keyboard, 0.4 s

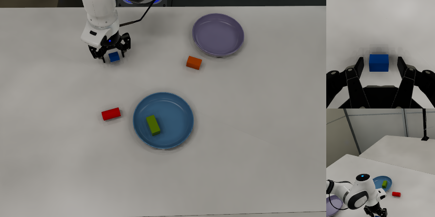R -165 840 574, 0 100 1, -94 0 -33, 69. Camera 859, 2 91 40, 100 -2 0

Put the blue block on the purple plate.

> x40
